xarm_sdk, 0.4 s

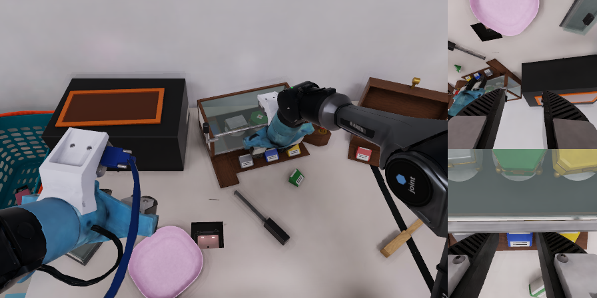R 443 -132 175, 31 7 -95, 23 -97 1, 48. L 209 150 365, 62 -17 -77, 26 97 0, 48. Camera -15 15 752, 63 -4 -77, -6 -100 0
right.set_servo_cartesian([442.7, -131.6, 175.0, 179.6, -18.2, 13.6])
right.set_gripper_position(422)
left.set_servo_cartesian([209.3, 149.7, 365.5, -179.8, 39.9, 165.0])
left.set_gripper_position(424)

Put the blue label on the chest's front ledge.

right.set_servo_cartesian([442.5, -133.6, 170.8, 179.9, -18.3, 13.0])
right.set_gripper_position(430)
left.set_servo_cartesian([209.1, 149.8, 365.3, -179.8, 39.8, 165.0])
left.set_gripper_position(426)
